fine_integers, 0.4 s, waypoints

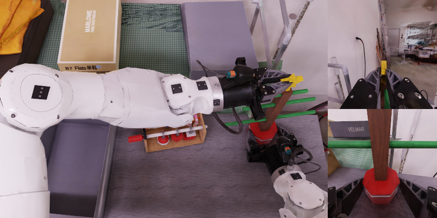R 422 -270 -67, 91 16 -38, 18 -98 0, 72. L 430 -264 190, 20 -98 -1, -98 -20 0, 12. Camera 24 3 876, 44 0 -90, 1 -100 0
42187,-27007,-6735,-25179,-2251,-16928,7192,43041,-26412,19045,13596,-11147,13558,1167

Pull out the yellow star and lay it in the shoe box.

42204,-27000,-6733,-25179,-2251,-16928,3079,43050,-26359,22123,13619,-11141,13556,0
